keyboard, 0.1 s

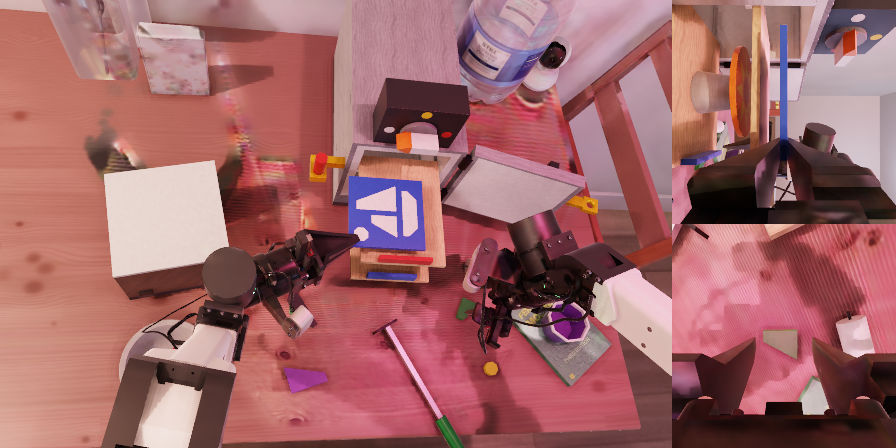R 341 792 227, -22 97 10, 41 0 91, 47. L 122 686 273, 90 -1 44, -1 -100 0, 6. Camera 847, 14 91 39, 99 -15 0

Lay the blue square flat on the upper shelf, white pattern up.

L> f4 x6
